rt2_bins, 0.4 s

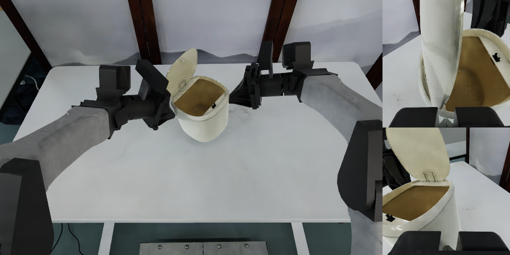R 531 -66 133, 22 93 -29, 96 -26 -13, 0. L 481 96 126, 53 -70 -48, -80 -60 0, 0. Camera 61 23 644, 59 3 -80, 1 -100 -2

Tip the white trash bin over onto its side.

0 130 120 133 122 73 134 255 129 123 128 144 89 101 255
